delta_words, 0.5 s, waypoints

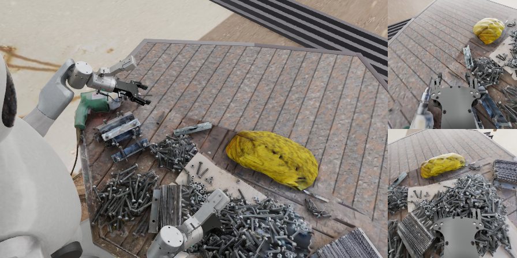R 83 927 362, 60 60 53, 65 2 -76, 69. L -187 928 850, 79 58 20, 24 1 -97, 69. Camera 1084, 0 80 59, 100 0 0

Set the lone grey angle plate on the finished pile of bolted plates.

L right 182 down 67 near 59 tipnear 9 tipleft 5
